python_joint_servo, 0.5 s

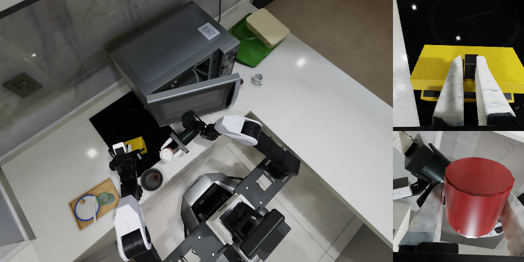R joints 26 141 -72 -48 62 147, 391 38 114, 0 99 -17, -97 -4 -25, 56. L joints -18 135 -73 -33 -4 -2, 538 156 95, 81 -31 -49, -36 -93 0, 14. Camera 164 69 926, 26 -23 -94, -66 -75 0
right.servo_j([0.462, 2.465, -1.248, -0.836, 1.076, 2.565])
right.gripper.move(0.056)
left.servo_j([-0.320, 2.360, -1.269, -0.569, -0.073, -0.033])
left.gripper.move(0.014)

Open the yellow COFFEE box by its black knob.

right.gripper.move(0.016)
left.servo_j([-0.317, 2.445, -1.804, 0.141, -0.082, -0.015])
left.gripper.move(0.010)
